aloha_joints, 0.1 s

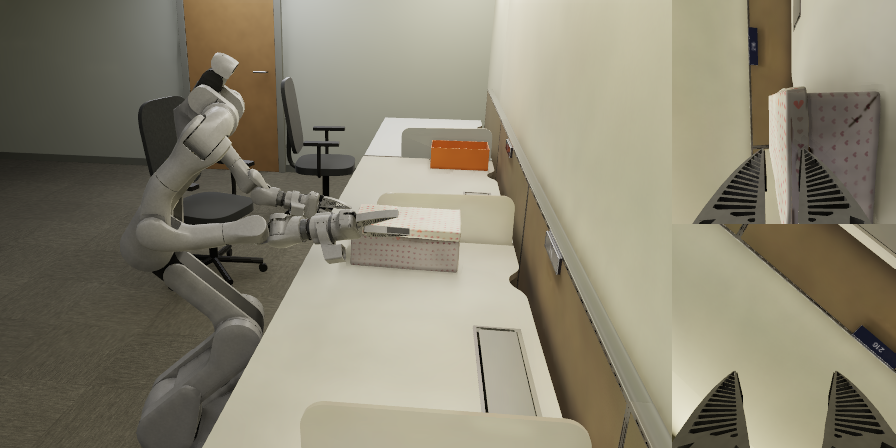R joints -94 1 -1 -140 137 10 18, 478 -341 383, 93 -33 18, 36 68 -63, 118. L joints 119 61 -11 -110 40 3 38, 397 361 167, 95 -24 -18, -17 4 -98, 45. Base. Camera 222 -1781 912, 6 94 -34, 100 -6 0
[2.073, 1.061, -0.188, -1.924, 0.698, 0.056, 0.663, 0.37, -1.644, 0.014, -0.022, -2.441, 2.397, 0.167, 0.314, 0.98, 0.000, 0.000, 0.000]

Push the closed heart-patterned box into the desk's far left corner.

[2.070, 1.061, -0.183, -1.931, 0.697, 0.057, 0.658, 0.39, -1.644, 0.014, -0.022, -2.441, 2.397, 0.167, 0.314, 1.00, 0.000, 0.000, 0.000]
